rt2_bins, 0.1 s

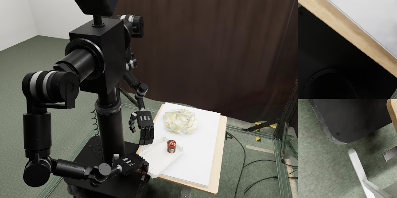R 256 -241 53, -48 73 -49, 84 21 -50, 88, tips -31 89 162, 5 181 203, -2 205 178, 2 226 150. L 217 73 69, -52 -78 -36, -77 23 60, 88, tips -28 -96 160, 1 -189 194, -4 -211 167, -6 -228 137. Base. Camera 657 -1097 1244, -24 79 -56, 96 29 0

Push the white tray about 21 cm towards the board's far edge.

0 133 127 128 128 128 128 64 128 128 128 128 128 128 128 128 128 128 128 128 133 128 128 128 128 128 71 128 128 128 128 128 128 128 128 128 128 128 128 128 128 128
